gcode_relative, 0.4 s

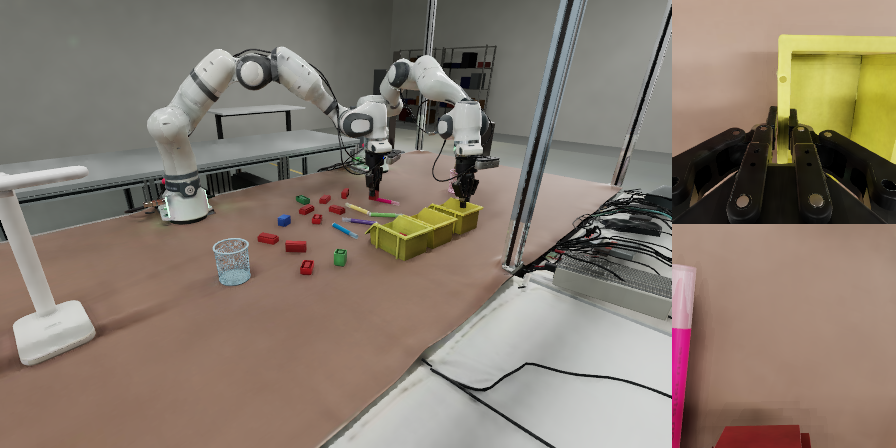R 375 94 59, 1 1 -100, 40 -92 -1, 42. L 713 208 72, 14 -8 -99, -6 -100 7, 10. Camera 1295 -925 505, -69 61 -40, 66 75 0

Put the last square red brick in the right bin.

T1 G91 G1 X74.9 Y-60.1 Z38.9 A-1.6 B-3.7 C17.1 S1.4
T2 G91 G1 X0.0 Y0.0 Z0.0 A0.0 B0.0 C0.0 S0.4
